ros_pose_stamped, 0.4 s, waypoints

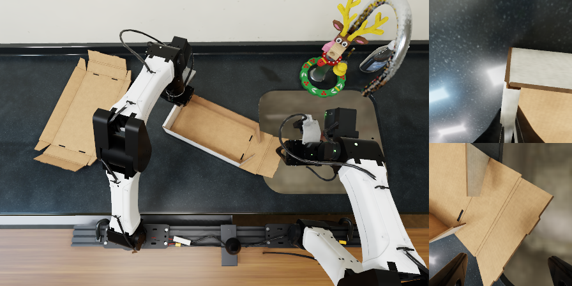R 243 -210 112, 23 37 -90, 10 -93 -36, 65. L 436 130 50, -1 4 -100, -45 -89 -3, 9. Camera 90 1 780, 26 1 -96, 0 -100 -1
right_pose: {position: {x: 0.2430, y: -0.2096, z: 0.1124}, orientation: {x: -0.974, y: -0.027, z: -0.123, w: 0.188}}
right_gripper: {position: 0.0645}
left_pose: {position: {x: 0.4363, y: 0.1302, z: 0.0501}, orientation: {x: -0.973, y: 0.230, z: 0.012, w: 0.020}}
left_gripper: {position: 0.0085}

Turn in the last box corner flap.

right_pose: {position: {x: 0.2355, y: -0.2077, z: 0.1025}, orientation: {x: -0.948, y: 0.151, z: -0.079, w: 0.267}}
right_gripper: {position: 0.0807}
left_pose: {position: {x: 0.4351, y: 0.1317, z: 0.0481}, orientation: {x: -0.974, y: 0.225, z: 0.016, w: 0.023}}
left_gripper: {position: 0.0000}
